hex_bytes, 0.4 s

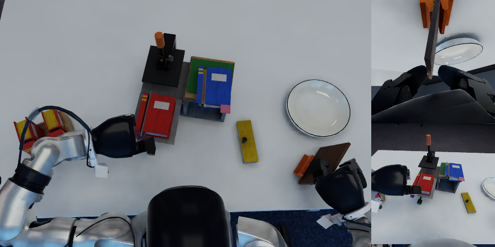R 352 721 161, 37 67 64, -79 -14 60, 16, tips -12 73 128, -12 96 125, -49 43 59. L -118 690 222, 20 90 38, 98 -16 -15, 37, tips 9 58 127, 10 104 134, 46 40 57. Camera 849, 0 93 36, 100 0 0

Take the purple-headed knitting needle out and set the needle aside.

800800800800800800C508008008008008008008008008007FF805892800800800A51800800800800800800800800800
